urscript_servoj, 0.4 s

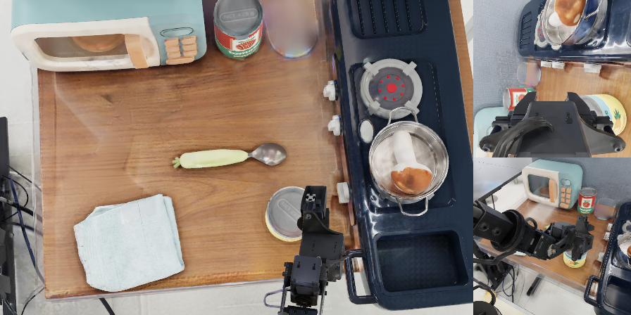R joints -24 -10 63 -17 -24 83, 271 -101 112, 82 -25 -52, -56 -14 -82, 36. Camera 151 2 992, 20 -1 -98, -6 -100 0
servoj([-0.4167, -0.1734, 1.1079, -0.2969, -0.4201, 1.4564])
rq_move(92)

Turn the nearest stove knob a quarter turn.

servoj([-0.3650, -0.2075, 1.1241, -0.3261, -0.4196, 1.4732])
rq_move(96)
